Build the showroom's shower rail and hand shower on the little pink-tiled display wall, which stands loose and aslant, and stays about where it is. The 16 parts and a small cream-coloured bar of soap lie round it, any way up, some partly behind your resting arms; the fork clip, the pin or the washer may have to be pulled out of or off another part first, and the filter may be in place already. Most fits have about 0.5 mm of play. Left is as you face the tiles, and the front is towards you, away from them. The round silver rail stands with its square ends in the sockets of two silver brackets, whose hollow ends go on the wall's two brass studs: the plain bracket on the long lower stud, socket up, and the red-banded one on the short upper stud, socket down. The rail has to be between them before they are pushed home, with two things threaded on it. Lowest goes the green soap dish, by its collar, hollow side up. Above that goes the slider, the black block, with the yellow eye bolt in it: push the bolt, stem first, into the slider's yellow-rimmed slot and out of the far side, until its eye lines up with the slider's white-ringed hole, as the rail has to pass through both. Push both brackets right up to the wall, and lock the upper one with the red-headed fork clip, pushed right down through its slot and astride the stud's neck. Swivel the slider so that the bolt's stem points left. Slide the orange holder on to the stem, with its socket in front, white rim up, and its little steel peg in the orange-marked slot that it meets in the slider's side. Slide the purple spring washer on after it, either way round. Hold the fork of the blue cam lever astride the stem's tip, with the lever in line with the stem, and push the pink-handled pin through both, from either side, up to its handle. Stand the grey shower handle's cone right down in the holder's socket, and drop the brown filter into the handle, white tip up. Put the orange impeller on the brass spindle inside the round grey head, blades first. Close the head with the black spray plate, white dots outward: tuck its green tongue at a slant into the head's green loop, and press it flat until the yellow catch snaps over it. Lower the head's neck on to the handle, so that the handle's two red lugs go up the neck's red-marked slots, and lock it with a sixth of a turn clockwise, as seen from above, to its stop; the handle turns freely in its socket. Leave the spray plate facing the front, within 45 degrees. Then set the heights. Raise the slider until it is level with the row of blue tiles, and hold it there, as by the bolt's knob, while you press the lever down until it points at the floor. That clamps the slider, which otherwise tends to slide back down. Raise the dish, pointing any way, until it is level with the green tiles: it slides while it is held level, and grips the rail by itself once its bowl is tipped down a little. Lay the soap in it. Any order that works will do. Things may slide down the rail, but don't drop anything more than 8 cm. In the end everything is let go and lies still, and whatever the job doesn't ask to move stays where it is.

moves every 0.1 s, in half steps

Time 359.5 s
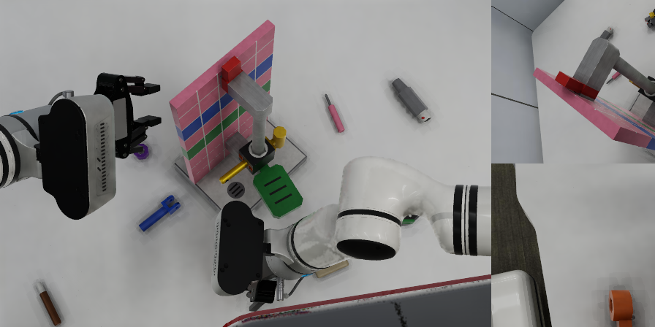C569 R501709287468595501504500600026e576609279 L474653326549567556498565424030e403573244

R500476500
R500468502
R502476502
R499476504502504500490
R497472506500510498490
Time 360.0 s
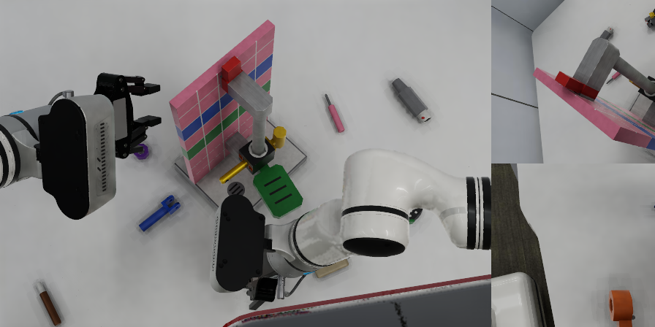C569 R501702287468595502507501600026e578608280 L474653326549567556498565424030e403573244

R495470505500512498490e495484517
R495478505500508498490e495484517
R494480509500510498490
R490478511500520498490
R483474507500522498490
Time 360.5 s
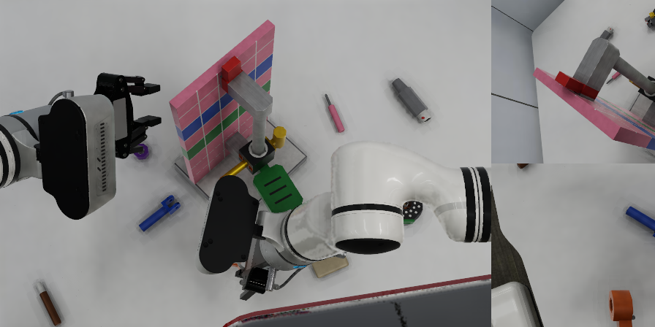C569 R500697289471596506522501598026e576606283 L474653326549567556498565424030e403573244

R486482502500514500490
R488488502500508500490 L502508490
R491492503500508498490e486486512 L503514482502500498500
R489490504500510500490e484484513 L505520472
R491492507500508500490 L504518474503500496500
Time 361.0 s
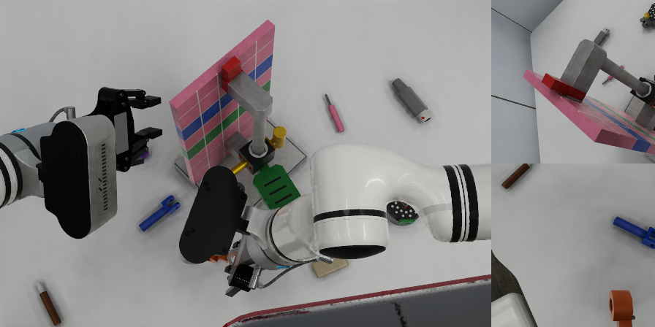C569 R497694290472596508532501595026e572604284 L474656323549566557499566425030e402577240

R493492507500510500490 L506518475
R491492505500510500490 L506518475
R489490504500510498490 L506516475503500496500
R489492502500508500490e484486511 L504514478
R491494503500506500490e486484512 L506516479
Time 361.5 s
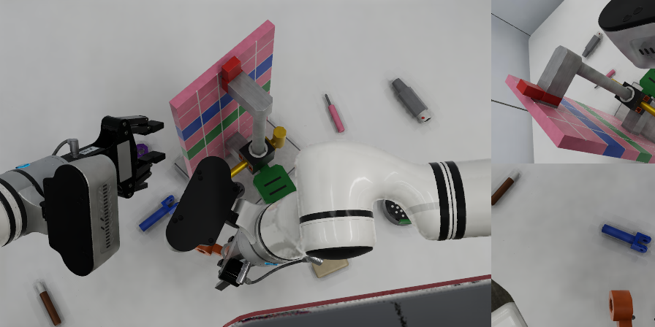C569 R495692291474596510540501592026e569603285 L475660317550564558500567426030e402582233

R495494507500508498490 L507518481502500498500
R492492511500510500490 L506522479503500496500
R489492506500510500490 L504522478
R491494507500510500490 L502522478503500496500
R491494505500508500490e484484510 L504520478
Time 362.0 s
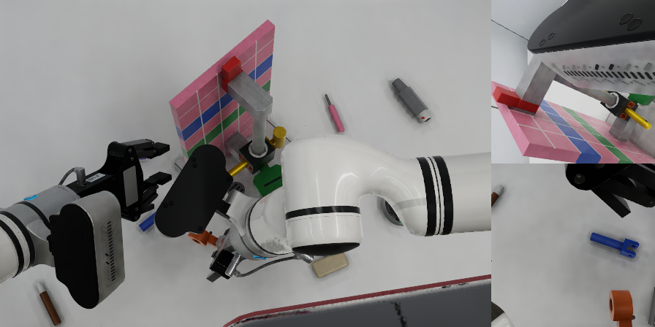C569 R493691293475596512548501588026e566602285 L476664312552561560501569428030e403587228

R491494505500510500490e484482511 L504522478502498498500
R492494509502506500490 L505516485
R494494509502508500490 L502520486503500496500e503508492
R495494507500512500490 L502524488e502504500
R493494507500512500490 L500526488503500496500
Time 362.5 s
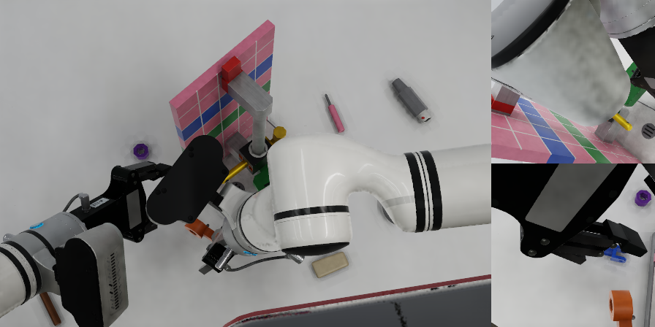C569 R492689295476596515556501583026e564599287 L477670308553559561502571429030e404590225

R492496509500512498490e481484507 L504524488505500495500
R492494509500512498490e480480509 L502526486
R490492509502510500490 L504524488505500497500
R495496507502508500490 L504518490
R497496508500508500490 L501520494502500498500
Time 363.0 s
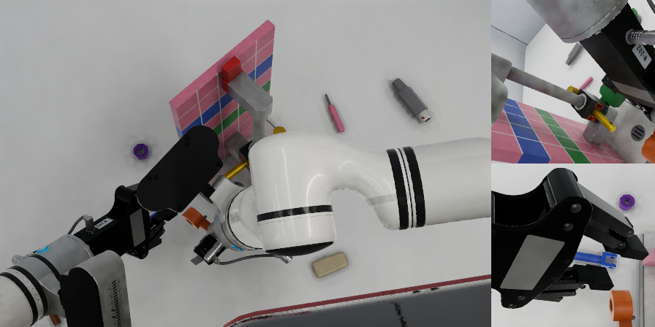C569 R491688298479596518564500577026e560597287 L477676305554556563504573432030e406593225

R498496510500512500490e491486507 L502522500505500497500
R500496510500514500490e490484509 L502530498503500496500
R500494514502512500490 L506526501505500495500
R499494516502514500490 L504526501505500495500
R500496510502510500490 L504520501
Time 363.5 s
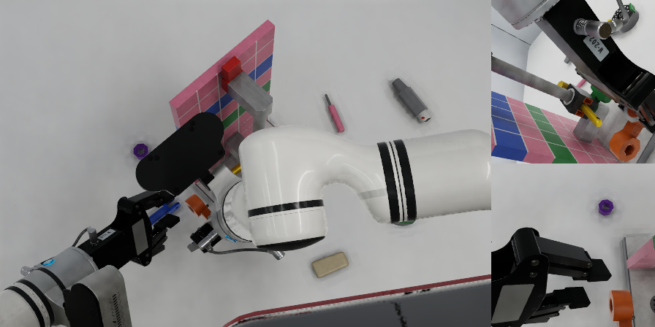C569 R491687301481596521573500568026e558595288 L477683305556552565507575434030e409597227

R501498504500506500490 L503516507504502499500
R503498505e498484510 L503516509
R505498505500504500490e500480512 L503520509502500498500e518522501
R504496511 L505516509503500496500e519524497
R503496507502502502490 L503516505
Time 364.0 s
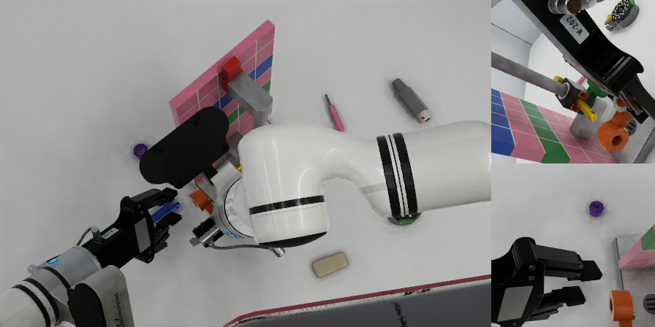C569 R492687302481596522575500566026e558593290 L477687307557550566508576435030e412601229

R503498505 L501514506502500498500
R503500505500502500490 L503510507
R503500505e495486507 L503510505502502498500
R501498504500504500490e495484507 L503510505
R501496506 L501510504502500498500e515516494
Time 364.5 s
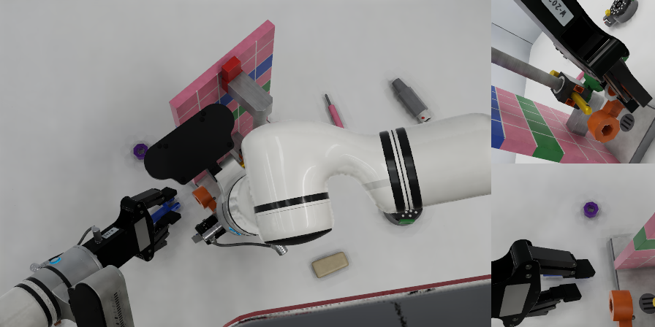C569 R493687303482596522577500564026e558591291 L476690308557548566509577437030e415604231

R501498504 L503506505e514516490
R503500505 L502508500
L502506500
R502500502
R504500503
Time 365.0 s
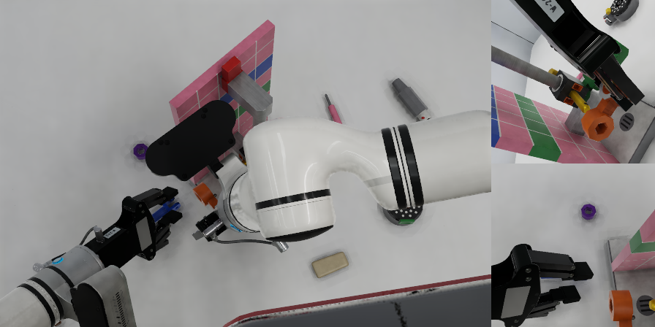C569 R493687304482596522577500564026e559591291 L477691309557547567509577437030e417606230

R506500503e501486508
R506500503e501484508
R501496504
R501498504 Le506506491
R504500503 Le506506489
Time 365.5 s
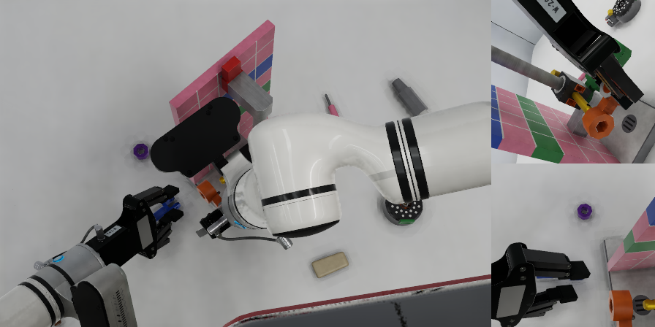C569 R494687305482596522577500564026e559589292 L477691309558547567510577437030e417606229

R506500503
R506500503
R504500503
R504500503
R504500503
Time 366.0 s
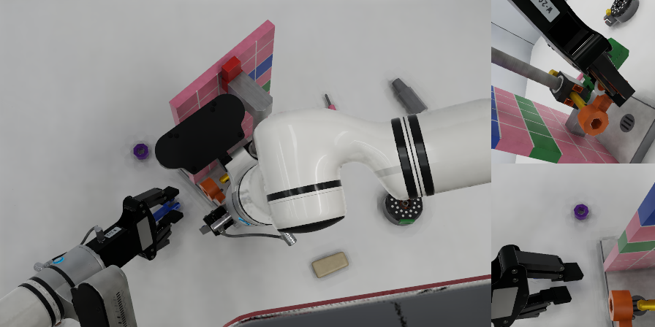C569 R495687305482596522577500564026e560589292 L477691309558547567509577437030e417606229

R504500503
hold
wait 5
R502500500
R504502501498502500490
R506502503
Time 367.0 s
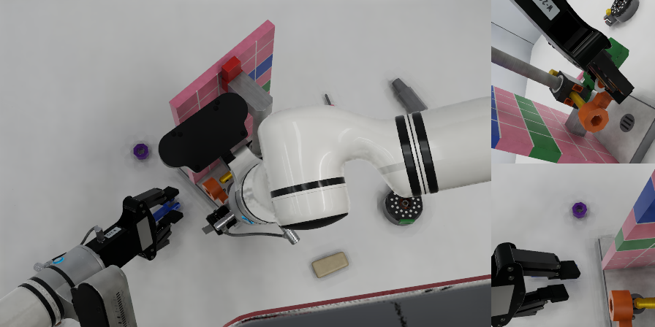C569 R496687305482596522577500564026e561589293 L477691309558547567509577437030e418606228

R503500505
R501500504
R501500504
R503500505
R503498505
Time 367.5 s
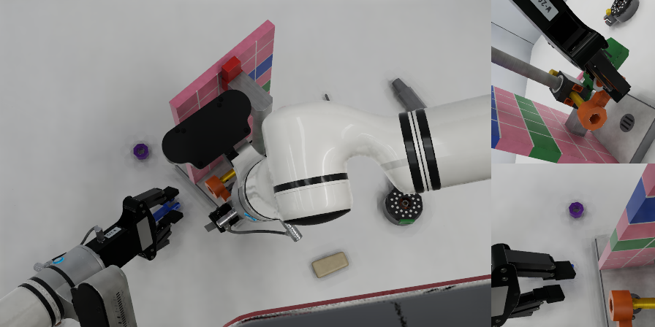C569 R497687306482596522577500563026e562589293 L477691309558547567509577437030e418606228

R501498504
R502500502
hold
R502500502
R501498504
R503498505
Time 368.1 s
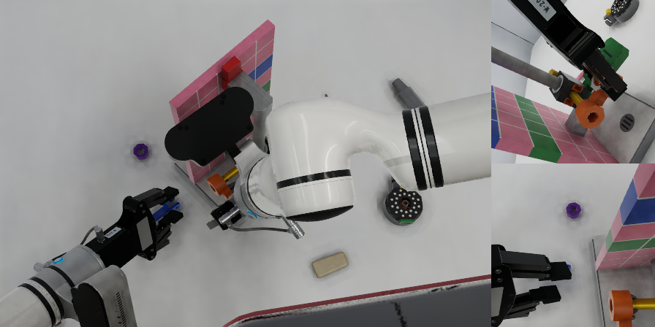C569 R498687307482596522578500563026e562589293 L477691309558547567509577437030e418606228

hold
R502500500
R502500502
hold
R504500503
